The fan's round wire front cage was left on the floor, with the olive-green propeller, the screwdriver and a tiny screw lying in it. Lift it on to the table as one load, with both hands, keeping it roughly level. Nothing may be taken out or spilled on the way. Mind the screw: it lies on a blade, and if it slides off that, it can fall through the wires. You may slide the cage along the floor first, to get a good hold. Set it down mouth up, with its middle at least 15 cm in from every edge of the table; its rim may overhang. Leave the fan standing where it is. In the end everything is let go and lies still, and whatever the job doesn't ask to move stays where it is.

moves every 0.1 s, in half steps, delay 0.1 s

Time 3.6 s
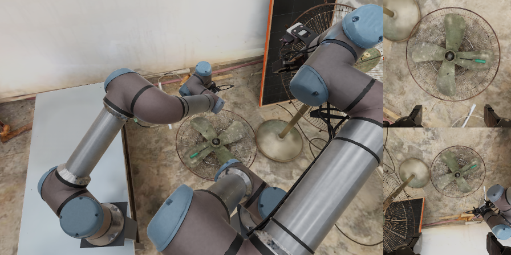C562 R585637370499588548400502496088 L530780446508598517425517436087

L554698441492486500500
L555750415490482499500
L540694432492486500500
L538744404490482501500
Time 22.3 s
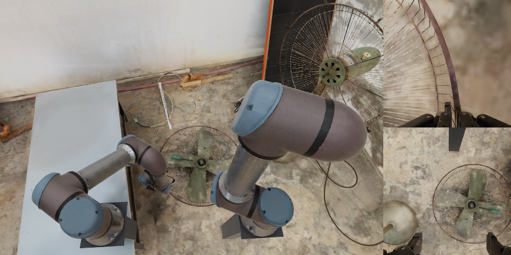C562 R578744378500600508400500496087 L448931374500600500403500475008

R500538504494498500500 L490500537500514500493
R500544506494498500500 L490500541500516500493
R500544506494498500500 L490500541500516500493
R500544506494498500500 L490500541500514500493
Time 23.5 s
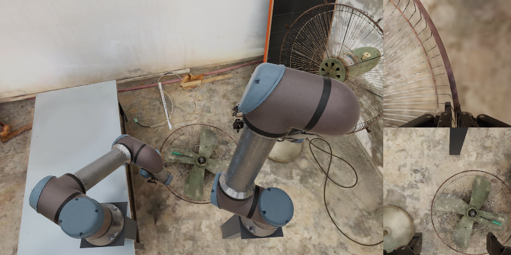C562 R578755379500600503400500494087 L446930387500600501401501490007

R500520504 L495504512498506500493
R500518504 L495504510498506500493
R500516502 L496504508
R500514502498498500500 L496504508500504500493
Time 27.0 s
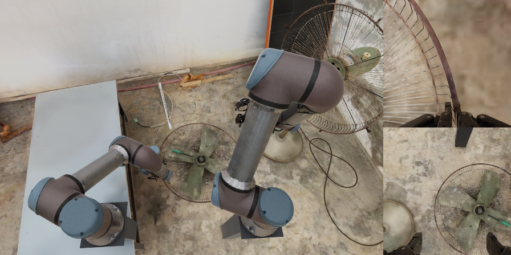C562 R587776400500600499400500492087 L445931393501600500400501498007

R575656627
R575680621500498500500
R576706613
R580744609
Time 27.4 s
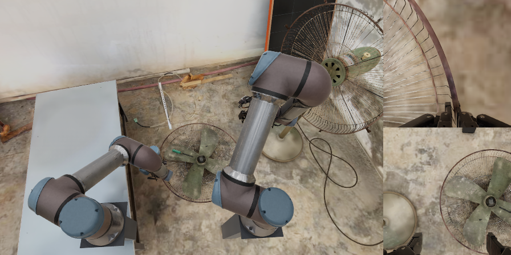C562 R597797418500600499400500492087 L445931393501600500400501498007

R563700584
R562724572
R557744555502498500500
R544698539
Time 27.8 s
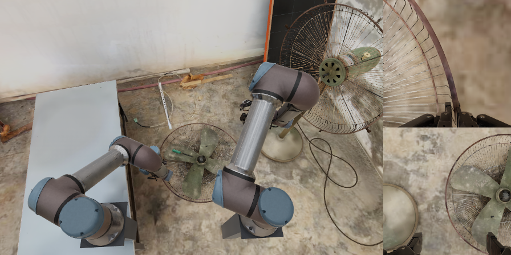C562 R605823429500600499400500491087 L445931393501600500400501498007

R542726529
R537746512
R532772496
R525720491
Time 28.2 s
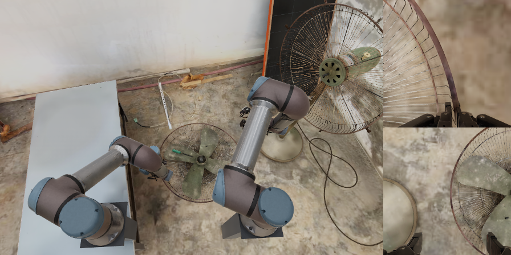C562 R610851434500600500400500490087 L445931393501600500400501498007

R518726473
R508724458500498500500
R503732442
R496732430
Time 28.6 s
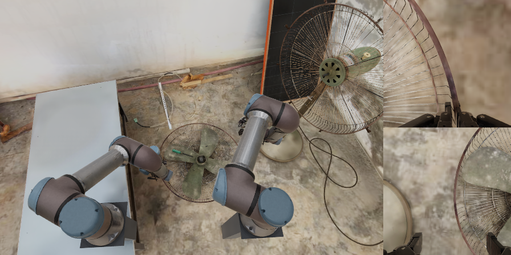C562 R613879431500600500401500490087 L445931393501600500400501498007

R491716421
R485692419
R484662425
R484628435
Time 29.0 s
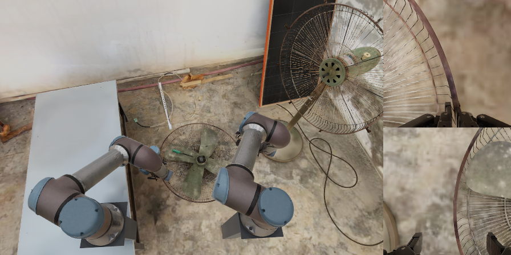C562 R612905423500600500401500489087 L445931393501600500400501498007

R489590451
R492558467
R497532480
R499516490
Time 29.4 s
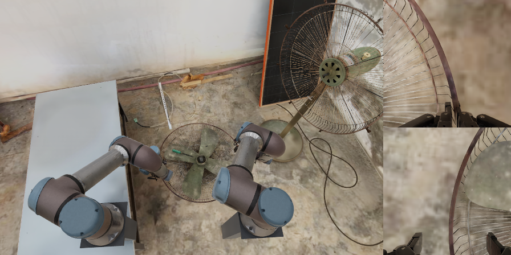C562 R610918416500600500401500489087 L445931393501600500400501498007

R500508494
R502504498
hold
hold
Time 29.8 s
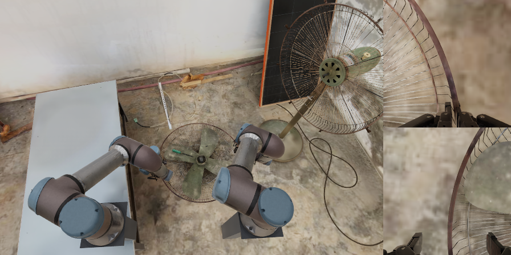C562 R610919415500600500401500489087 L445931393501600500400501498007

hold
hold
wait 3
R498508502500498500460
R498516504500498500460
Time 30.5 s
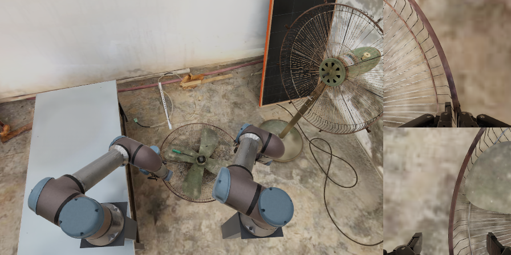C562 R610919415500600500401500489087 L445931393501600500400501498007

R498524506500498500460
R496528506
R496528508500500500465
R494526506500500500478
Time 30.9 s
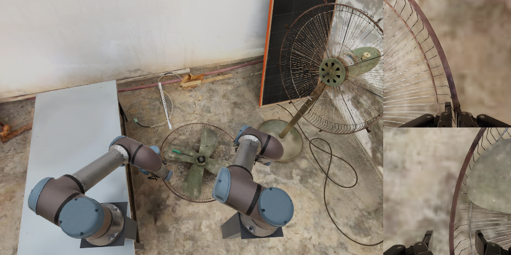C562 R610921416500600500401500489054 L445931393501600500400501498007

R496524506500500500492
R496518504500500500492
R496516502
R496516502
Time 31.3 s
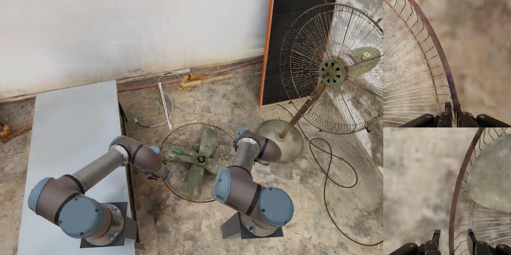C562 R610924417500600500401500489039 L445931393501600500400501498007

R496516500
R496516500
R496514500
R496514500
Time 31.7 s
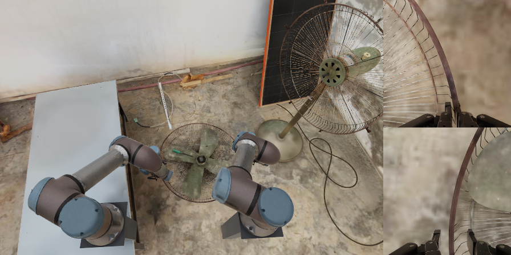C562 R610926417500600500401500489040 L445931393501600500400501498007

R496512500
R498512500
R498510500
R498510498
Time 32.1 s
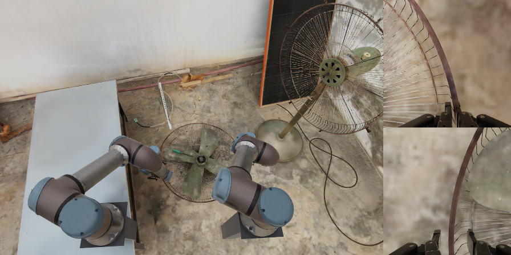C562 R610927417500600500401500489040 L445931393501600500400501498007

R498510498
R498510498
R498510498
R498508500
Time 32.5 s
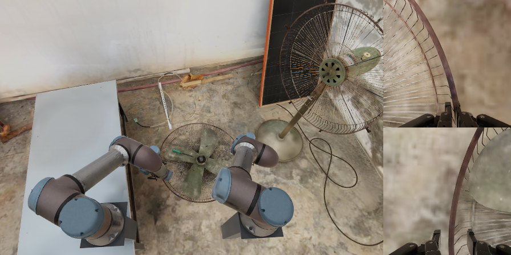C562 R610929417500600500401500489040 L445931393501600500400501498007

R498508500
R498508500
R498510500
R498508498
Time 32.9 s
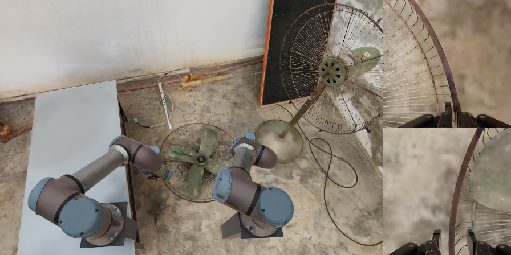C562 R610930417500600500401500489040 L445931393501600500400501498007

R498506498
R498504498
R498502498
hold
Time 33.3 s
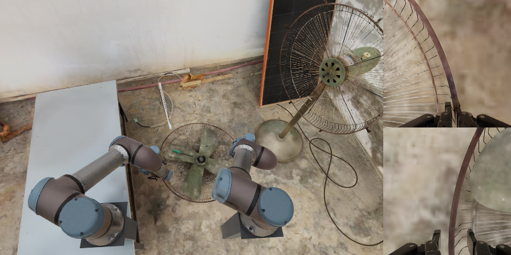C562 R610930417500600500401500489040 L445931393501600500400501498007

hold
hold
R498500500500500500460
R498500500500500500460
R498500500500500500460
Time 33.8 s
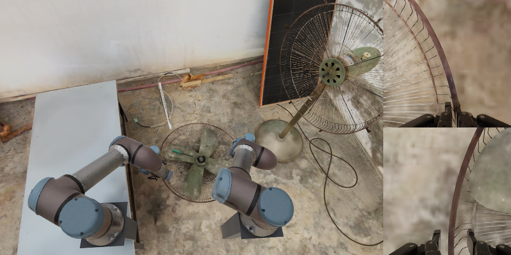C562 R610930417500600500401500489040 L445931393501600500400501498007

L500498500
R498498500500500500473
R500490500500500500486 L498496498
R504480500500500500490 L498488498
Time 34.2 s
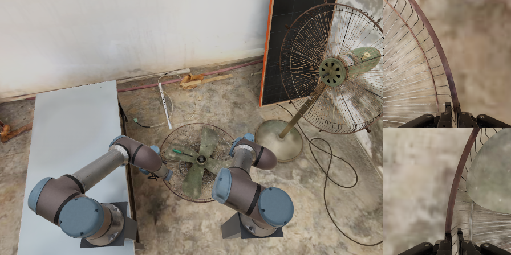C562 R609930417500600500401500488010 L445931393501600500400501498007

R504470502500500500490 L498478500
R506460506500500500490 L500466502
R507452510 L502456506
R508448508 L502452504
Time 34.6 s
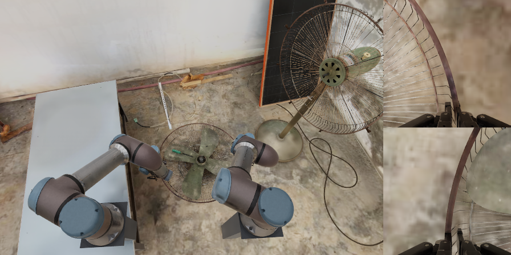C562 R608928416499600499401499488010 L444929392500600500400500498007

R508446508 L502450504
R507448510 L502452504
R508460508 L502464504
R507470510 L502476504
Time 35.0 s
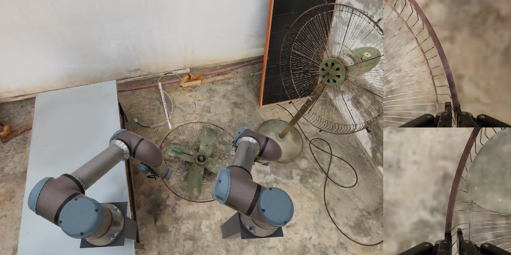C562 R608923416499600499401499488010 L444923392500600500400500498007

R508480508 L502486504
R508486508 L502492504
R508490508 L502496504
R507492510 L502498504
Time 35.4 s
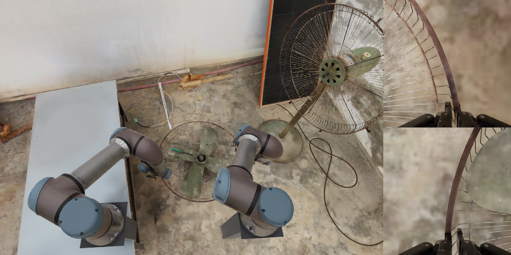C562 R608921416499600499401499488010 L444921392501600500400501498007

R506494508 L502498504
R506496508
R504498506
R504498504
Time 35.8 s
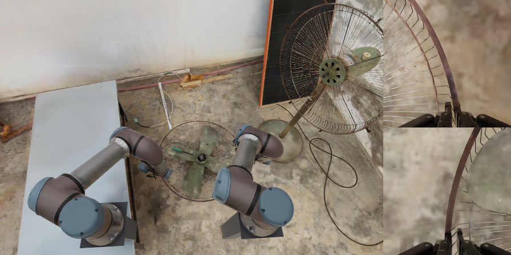C562 R609920416499600499401499488010 L445921393501600501400501498007

R504500502
R502500502
L498502498
L496502498
R500488500 L496490496
R498476500 L494478496
R496466498 L492468496
R494458498 L490460495
R494454498 L490456495
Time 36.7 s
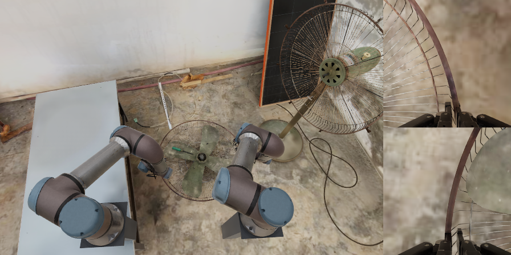C562 R609918417499600500401499488010 L445918393501600501400501498007

R492452498 L488454495
R492452498 L488452495
R492454498 L488454495
R492454500 L488454495
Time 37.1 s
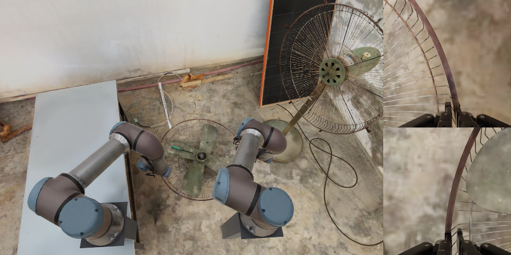C562 R608912417499600500401499488010 L444913393501600501400501498007

R492452500 L488454495
R492452500 L488454495
R492452498 L488454495
R492452498 L488454493
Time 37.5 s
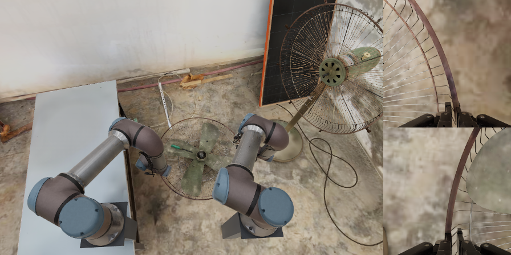C562 R608906417499600500401499488010 L444907393501600501400501498007

R492452498 L488452493
R492450498 L488452493
R494452498 L488454495
R494452498 L490454495
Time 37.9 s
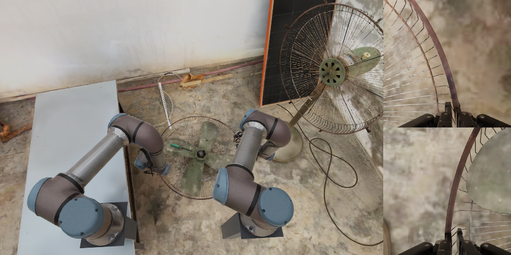C562 R607900416499600500401499488010 L443901393501600501400501498007

R494452498 L490454495
R492452498 L488454495
R492452500 L488454495
R492452500 L488452495
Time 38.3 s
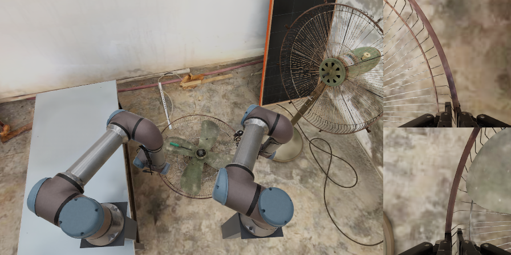C562 R606894416499600500401499488010 L442895393501600501400501498007

R492452498 L488452495
R492452498 L488452495
R494454498 L488454495
R494454498 L488454495
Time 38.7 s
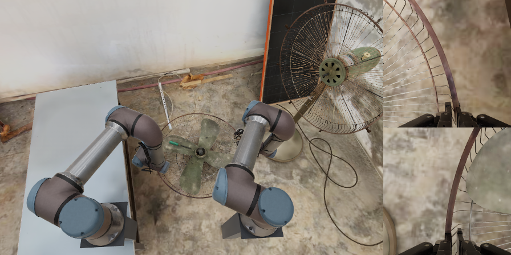C562 R606889416499600500401499488010 L442889393501600501400501498007

R494454498 L488454495
R492452498 L488454493
R492452498 L488454493
R492450500 L488452493
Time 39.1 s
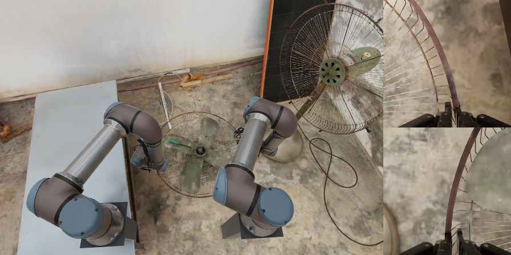C562 R605883416499600500401499488010 L441884393501600501400501498007

R492450500 L488452495
R494450500 L488452495
R494454498 L488454495
R494454498 L488454495
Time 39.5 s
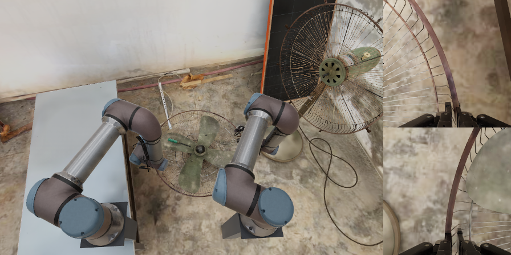C562 R604877416499600500401499488010 L440878393501600501400501498007

R494454498 L488454495
R494452498 L488454495
R494452498 L488454495
R494452498 L488452495
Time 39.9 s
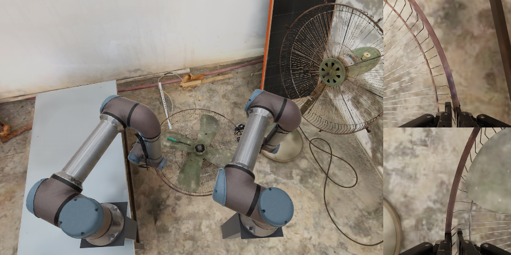C562 R603871416499600500401499488010 L439872392501600501400501498007

R492452498 L488452493
R492450498 L488452493
R494452498 L488454495
R494452498 L488454495
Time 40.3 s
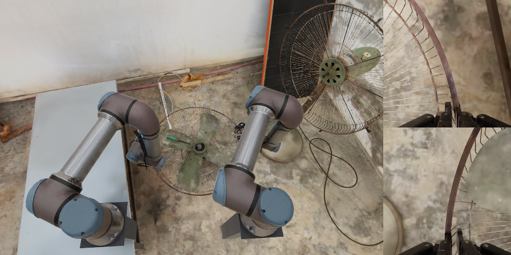C562 R603866416499600500401499488010 L439866392501600501400501498007

R494454498 L488454495
R494454498 L488454495
R492452500 L488454495
R492452500 L488452495
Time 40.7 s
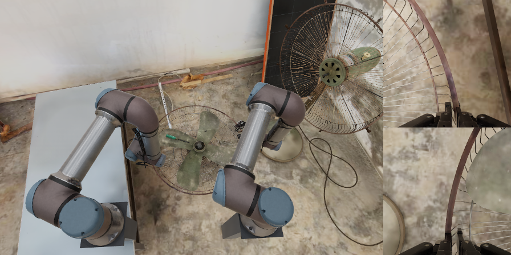C562 R602860416499600500401499488010 L438860392501600501400501498007

R492452498 L488452495
R492452498 L488452493
R494454498 L488454493
R494454496 L488454493
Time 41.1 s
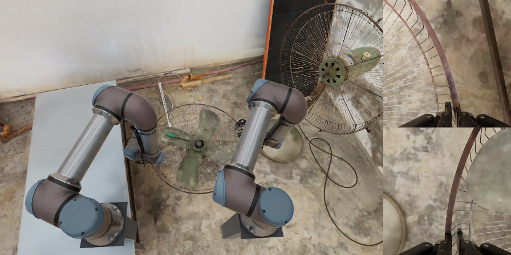C562 R601854416499600500401499488010 L437855392501600501400501498007

R494454496 L488454493
R492452496 L488454493
R492452496 L488454495
R492452498 L488454495
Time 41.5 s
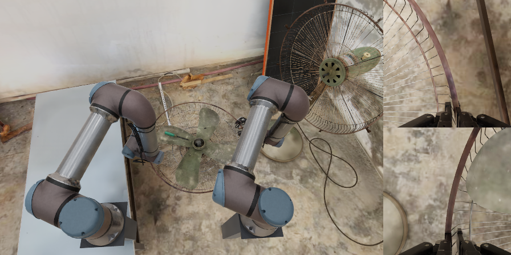C562 R601848416499600500401499488010 L437849392501600501400501498007

R492452498 L488454495
R492452498 L488452493
R492454496 L488454493
R490454495 L486454493
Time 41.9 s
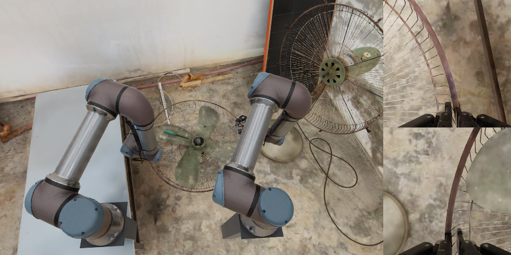C562 R600842416499600500401499488010 L436843392501600501400501498007

R490456495 L484456493
R488454495 L484456493
R486454495 L482454493
R486454495 L482454493
